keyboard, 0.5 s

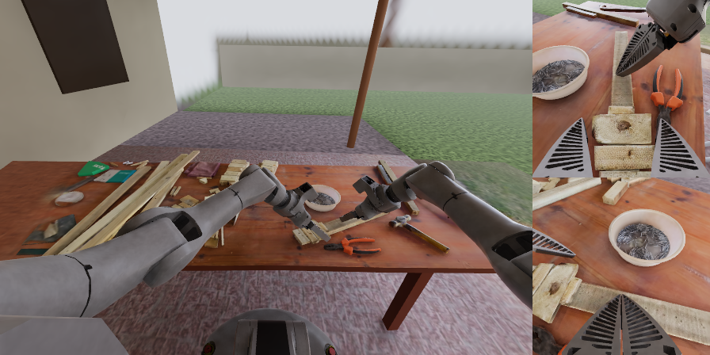R 318 576 662, -35 82 45, 79 -1 62, 0. L 202 576 612, 61 74 27, 40 0 -92, 119. Base. Camera 615, 1 51 86, 100 -1 0

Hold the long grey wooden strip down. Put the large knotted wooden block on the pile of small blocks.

R> a1 f6 s1 L> d1 f6 s1
